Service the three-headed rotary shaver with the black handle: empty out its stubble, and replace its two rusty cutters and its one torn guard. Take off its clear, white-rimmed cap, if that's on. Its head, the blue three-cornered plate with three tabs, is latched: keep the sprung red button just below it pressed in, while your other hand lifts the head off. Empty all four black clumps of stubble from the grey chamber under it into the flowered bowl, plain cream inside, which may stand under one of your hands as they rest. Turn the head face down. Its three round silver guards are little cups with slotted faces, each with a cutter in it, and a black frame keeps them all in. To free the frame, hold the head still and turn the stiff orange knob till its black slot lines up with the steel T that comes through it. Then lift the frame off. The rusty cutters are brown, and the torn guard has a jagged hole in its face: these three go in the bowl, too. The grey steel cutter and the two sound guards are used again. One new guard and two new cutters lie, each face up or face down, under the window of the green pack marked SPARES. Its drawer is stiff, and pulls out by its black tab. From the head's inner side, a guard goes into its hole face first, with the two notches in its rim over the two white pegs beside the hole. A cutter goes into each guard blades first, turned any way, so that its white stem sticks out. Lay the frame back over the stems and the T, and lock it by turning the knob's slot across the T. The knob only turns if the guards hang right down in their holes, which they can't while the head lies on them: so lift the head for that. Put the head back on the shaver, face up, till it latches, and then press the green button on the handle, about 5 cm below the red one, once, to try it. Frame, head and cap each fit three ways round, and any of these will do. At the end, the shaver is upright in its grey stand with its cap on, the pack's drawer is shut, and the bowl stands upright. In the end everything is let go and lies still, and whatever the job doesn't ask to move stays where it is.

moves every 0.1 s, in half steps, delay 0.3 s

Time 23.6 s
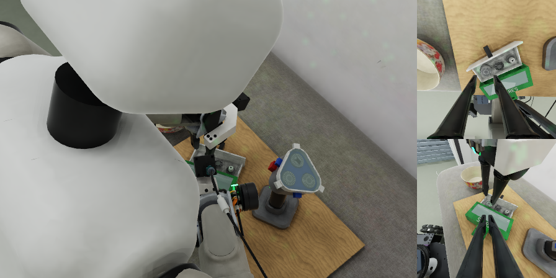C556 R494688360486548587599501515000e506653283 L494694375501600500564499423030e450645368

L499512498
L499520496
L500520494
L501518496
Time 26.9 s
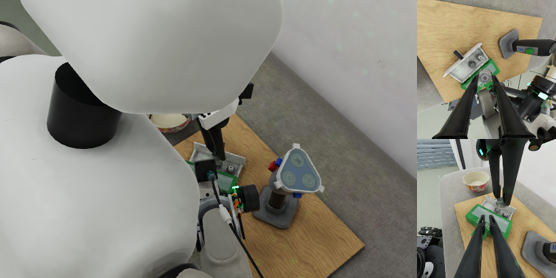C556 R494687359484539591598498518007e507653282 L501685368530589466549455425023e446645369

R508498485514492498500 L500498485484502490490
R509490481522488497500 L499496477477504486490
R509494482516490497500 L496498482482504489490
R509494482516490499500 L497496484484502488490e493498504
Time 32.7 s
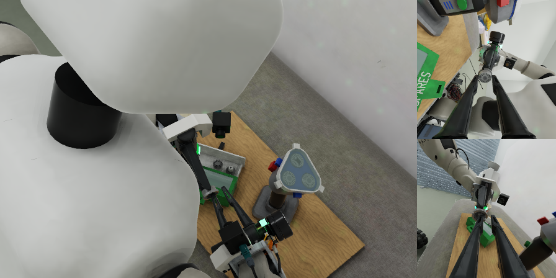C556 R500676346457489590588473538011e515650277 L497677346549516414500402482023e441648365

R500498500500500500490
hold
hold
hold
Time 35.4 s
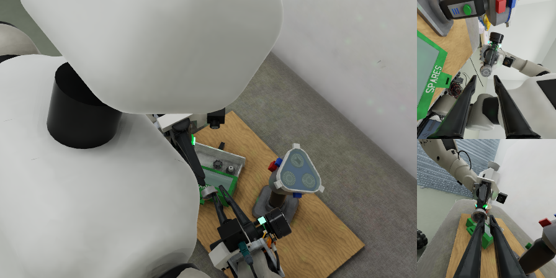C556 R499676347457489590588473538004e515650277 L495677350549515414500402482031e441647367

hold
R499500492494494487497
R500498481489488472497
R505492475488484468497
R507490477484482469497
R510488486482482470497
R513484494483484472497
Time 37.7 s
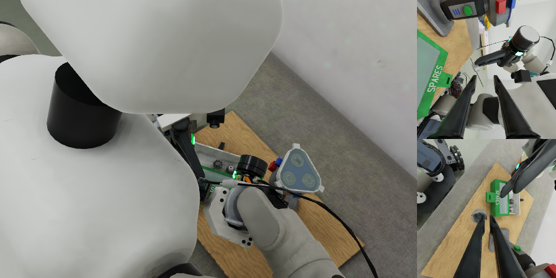C556 R502685342463583542536471589004e530638285 L494677351549515414500402482031e441647367

R505520490484498484497e502484527
R507518489484498482497e506478532
R517518488480496477497
R512514490484496484497
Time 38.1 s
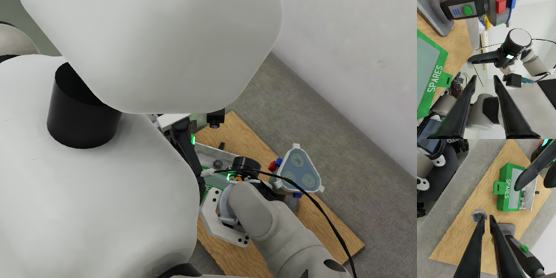C556 R503690340475592531532478592004e529637289 L494677351549515414500402482031e441647367

R513512489483496485497
R517514488477496480497
R513510494484496484497e498478534
R509508495488496489497e500474534
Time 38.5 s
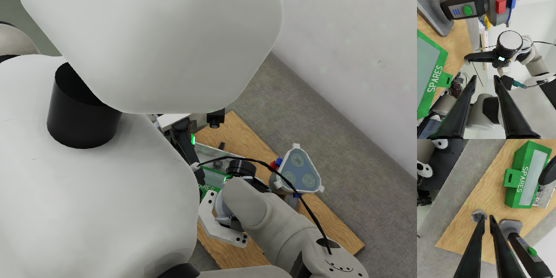C556 R506694337488598518528486595004e529634294 L494677351549515414500402482031e441647367

R515506495486496488497
R507512496491496492497
R502518499
R499520498497498499497e491494518
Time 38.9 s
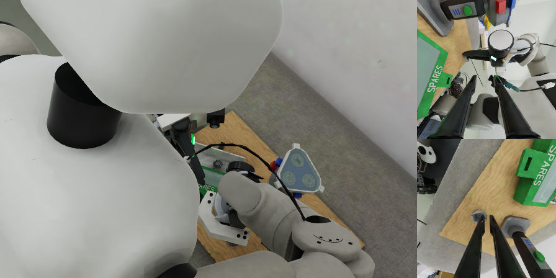C556 R509696335498600505525496597004e528632300 L494677351549515414500402482031e441647367

R499514498e492488521
R503508503
R501510502
R498508501500500500514
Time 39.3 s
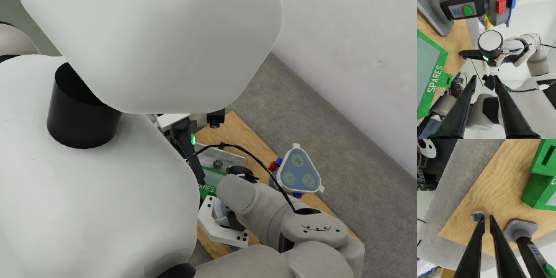C556 R510699334500600501524499597004e526632302 L494677351549515414500402482031e441647367

R498504501500500500507
hold
hold
hold
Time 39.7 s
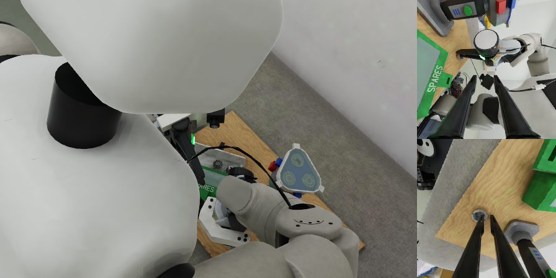C556 R510701334501600501524498597010e526631304 L494677351549515414500402482031e441647367

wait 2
R499476498
R499452498
R503464503e517468507
R503490503e505482509
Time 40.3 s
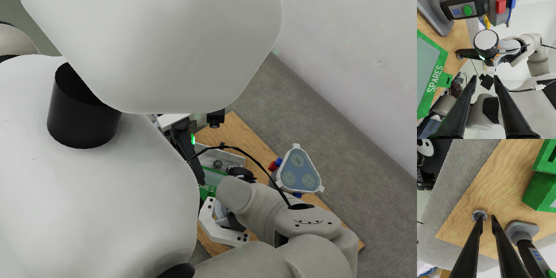C556 R510700334501600501523499597011e526631304 L494677351549515414500402482031e441647367

hold
hold
hold
R496498495e501500497
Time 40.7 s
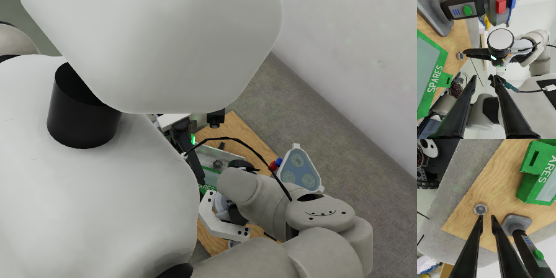C556 R510695334501600501524498597011e529627304 L494677351549515414500402482031e441647367

R485496480e508500491
R473494460e512500484
R468490451496500501500e514502479
R470486453e512502479
R480490469e510500484
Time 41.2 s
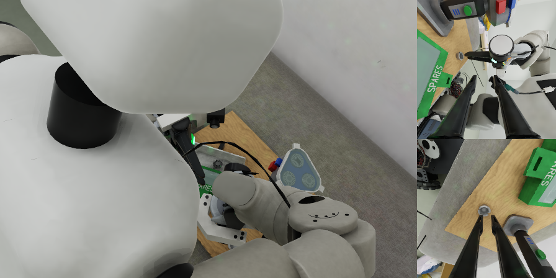C556 R508694332501600502524498597011e529627303 L494677351549515414500402482031e441647367

R493496485e504500492
R501498496
R501500497
hold
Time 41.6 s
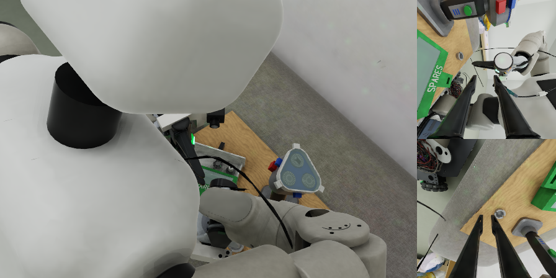C556 R503692324501600500523499597011e531627300 L494677351549515414500402482031e441647367

hold
R514506506e502500499
R541514518e503498497
R548516518e503498497
R526508509e502498499
R507500502
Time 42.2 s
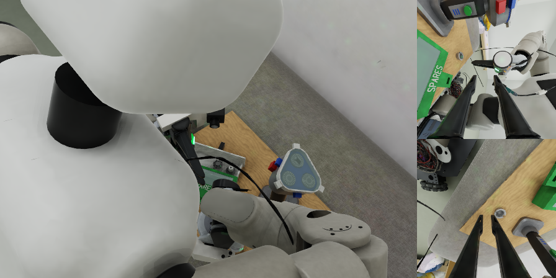C556 R505693325500600500523500597011e532627300 L494677351549515414500402482031e441647367

hold
hold
hold
hold
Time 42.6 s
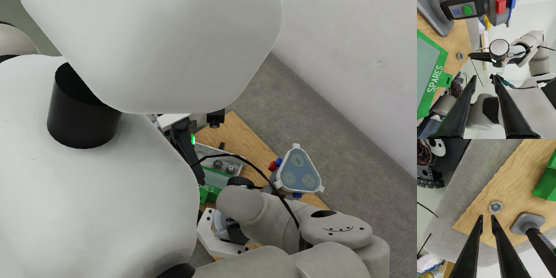C556 R510695326501600500524500597011e532626299 L494677351549515414500402482031e441647367

L504504499503504503500e505500503
L508514499515512514500e519496507
L516528503530520528500e534490514
L522534516544522539500e548484520
L527534533557520541500e555478522
L529530552565516540500e560472523
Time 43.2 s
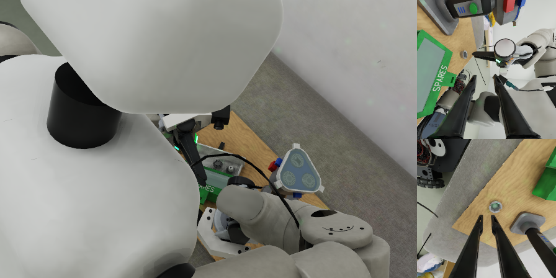C556 R510695327501600500524500597011e532626300 L495679351542526413507404474031e444646368

L529520566566510538500e559468521
L529506573564504530500e552466517
L526496563553498521500e539472511
L517494539533498511500e523482505
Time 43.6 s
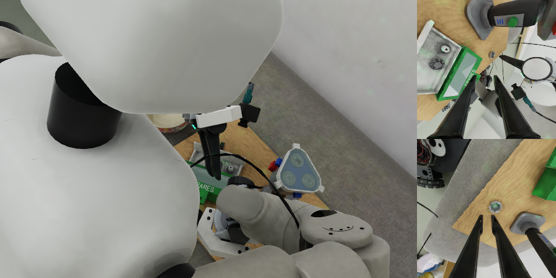C556 R510695327501600500524500597011e532626300 L500686360516570431528430435031e454642372

L507496515512500505500e509492501
hold
hold
hold
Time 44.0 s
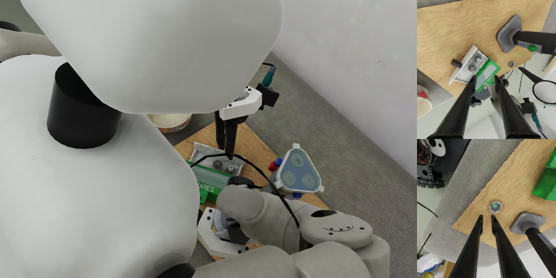C556 R510695327501600500524500597011e532626299 L504685371505590456536458417031e461637375

hold
L498506501505500503500e497502499
L490516503521498506500e493506498
L485528507537496509500e484512497
L480534509545498509500e482514495
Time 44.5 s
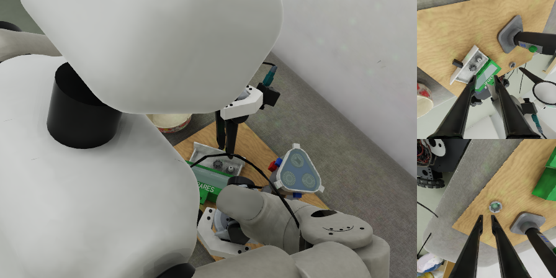C556 R510695327501600500524500597011e532626299 L504686371504591458537460416031e461637374

L483528507547498504500e482514495
L487520504542498499500e482512495
L492512501525500498500e489508497
L496506499508500499500e496504499
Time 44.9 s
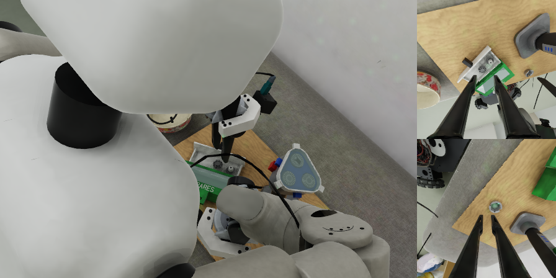C556 R510695327501600500524500597011e532626299 L502690373500599485541486410031e459638374

hold
hold
hold
hold
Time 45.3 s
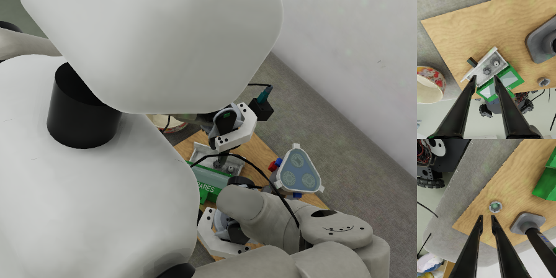C556 R510695327501600500524500597011e532626299 L501692373501600500541500409031e457640373

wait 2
L501508496
L503514491
L504518492
L501518497
L499518498
L499518498
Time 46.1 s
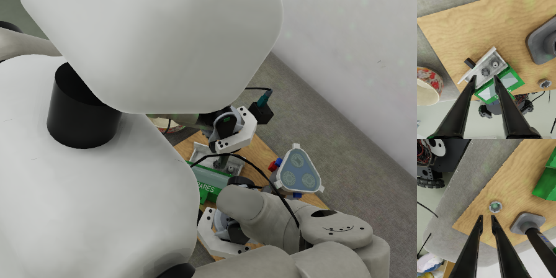C556 R510695327501600500524500597011e532626299 L501694373501600500542500409031e458640372

L499510498
L499504498500500500470
L502502499500500500470
L502500499500500500483
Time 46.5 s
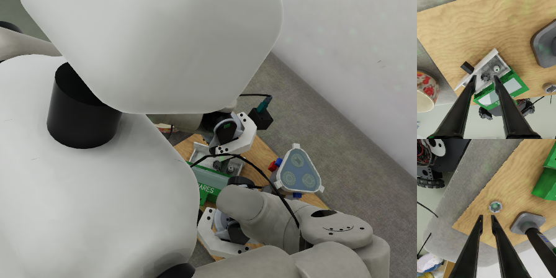C556 R510695327501600500524500597011e532626299 L501698372501600501541500409031e459641370

L499500498500500500484
L499500498500500500484
L500486500
L500472500
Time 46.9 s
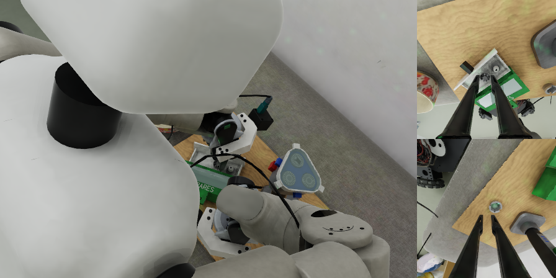C556 R510695327501600500524500597011e532626299 L501698372501600501541500409018e459641370

L501466502
L501466504
L501480504
L503494501
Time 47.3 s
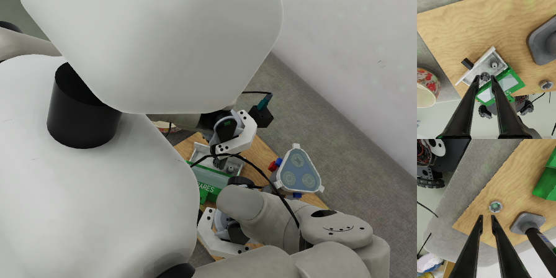C556 R510695327501600500524500597011e532626299 L501694372501600500542500409018e458641372

hold
hold
hold
hold
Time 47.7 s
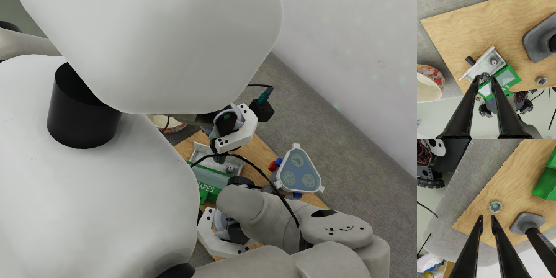C556 R510695327501600500524500597011e532626299 L501691372501600501541500409018e457640373

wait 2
R496490499510504512504 L509482489486502490490
R491478499519506526500 L520466477473504481490
R495470497522508529500 L521468474470502478490
R496470499521508527500 L518476471470502478490
R497472499518508524500 L514482472472500479490
R499476498517508522500 L511486474477500480490
R500480500514506519500 L506490479481500485490
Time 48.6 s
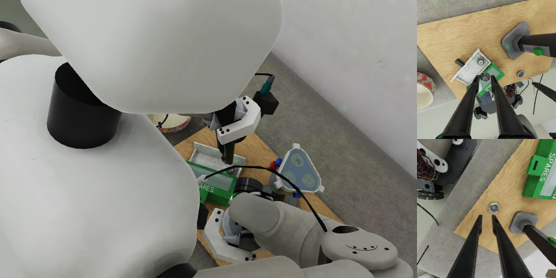C556 R508690326483598513528492596014e536624293 L505685368514597483538478410018e455640374

R500480500514506517500 L504492480481500487490
R498476501517508520500 L507490475478500484490
R500480500514508517500 L505490475481500485490
R502482499514506517500 L503490478481500485490e487504500
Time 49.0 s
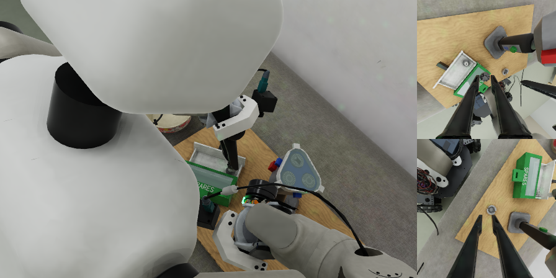C556 R507685326469592525535486593014e539622286 L507683363526591467534459415018e453642373

R503478501517506520500 L504488473477500482490e487504498
R503480501514506517500 L502492479483502485490
R503480501514506517500 L502490479483500485490
R503478501515508520500 L502486474478498484490
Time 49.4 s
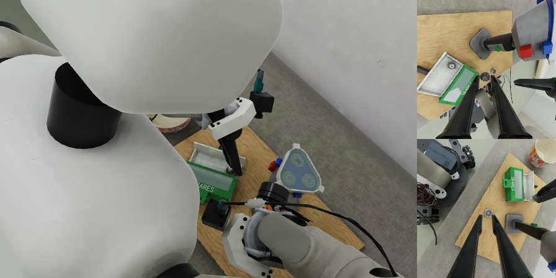C556 R507681326458583537541481589014e540621280 L509681357536581454527443422018e450643372

R504482499514508517500 L500488475481500485490
R504482499514506517500 L499488477481500485490
R502480499516506518500 L500484475478498484490
R504484501516506516500 L501486477481498485490
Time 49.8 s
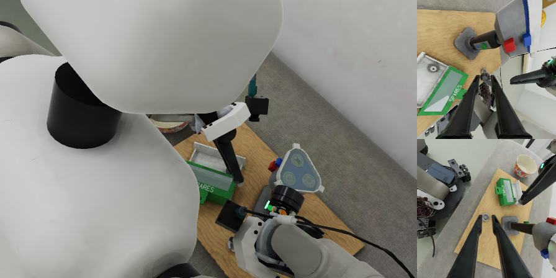C556 R507676327449572548548478585014e541620275 L509678352544569443520431431018e448645370

R506480498517508520500 L498482473477500482490
R508474498521510525500 L496478468472498477490
R509474495523510526500 L495476466469498476490
R509476495524508524500 L495474464470498478490
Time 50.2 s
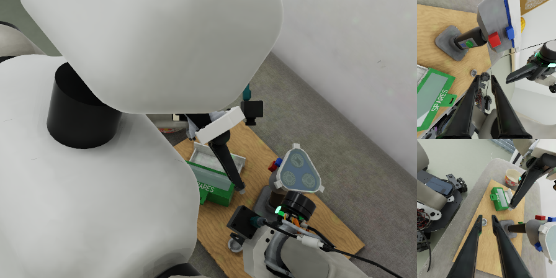C556 R507672327442558557555476580014e541620271 L509675347552555434511419442018e445646368

R508476493522508524500 L494472466470496478490
R508476491522508524500 L492472467469496476490
R510476491525508526500 L492472467470496478490
R510476491525508526500 L492470467470496478490
